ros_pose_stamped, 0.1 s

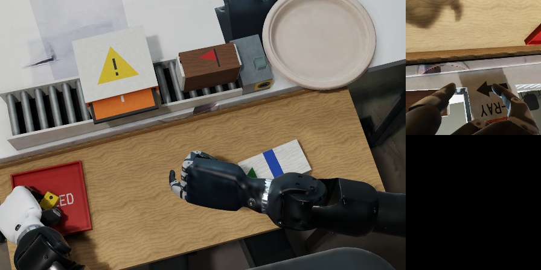R 413 52 71, 66 30 -68, -25 95 18, 42, tips -15 79 179, -17 139 189, -23 86 125, -40 84 125, -57 84 117. L 423 314 -47, 31 -40 -86, 75 66 -4, 25, tips 21 97 169, 22 148 174, 26 105 118, 46 107 114, 62 108 107. Camera 123 74 1121, 31 -5 -95, -17 -99 0
right_pose: {position: {x: 0.4125, y: 0.0519, z: 0.0711}, orientation: {x: -0.085, y: 0.913, z: 0.132, w: 0.376}}
right_gripper: {position: 0.0425}
right_thumb: {thumb_x: -0.0154, thumb_y: 0.0791, thumb_z: 0.1787}
right_index: {index_x: -0.0168, index_y: 0.1395, index_z: 0.1887}
right_middle: {middle_x: -0.0225, middle_y: 0.0865, middle_z: 0.1248}
right_ring: {ring_x: -0.0396, ring_y: 0.0836, ring_z: 0.1248}
right_little: {little_x: -0.0574, little_y: 0.0840, little_z: 0.1167}
left_pose: {position: {x: 0.4232, y: 0.3142, z: -0.0471}, orientation: {x: 0.392, y: 0.882, z: -0.124, w: 0.230}}
left_gripper: {position: 0.0253}
left_thumb: {thumb_x: 0.0213, thumb_y: 0.0968, thumb_z: 0.1690}
left_index: {index_x: 0.0223, index_y: 0.1478, index_z: 0.1744}
left_middle: {middle_x: 0.0259, middle_y: 0.1048, middle_z: 0.1184}
left_ring: {ring_x: 0.0464, ring_y: 0.1069, ring_z: 0.1139}
left_little: {little_x: 0.0617, little_y: 0.1082, little_z: 0.1074}

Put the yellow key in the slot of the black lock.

right_pose: {position: {x: 0.3981, y: 0.0343, z: 0.0507}, orientation: {x: -0.150, y: 0.889, z: 0.134, w: 0.411}}
right_gripper: {position: 0.0446}
right_thumb: {thumb_x: -0.0154, thumb_y: 0.0789, thumb_z: 0.1787}
right_index: {index_x: -0.0168, index_y: 0.1399, index_z: 0.1887}
left_pose: {position: {x: 0.4235, y: 0.3081, z: -0.0208}, orientation: {x: 0.389, y: 0.882, z: -0.129, w: 0.231}}
left_gripper: {position: 0.0000}
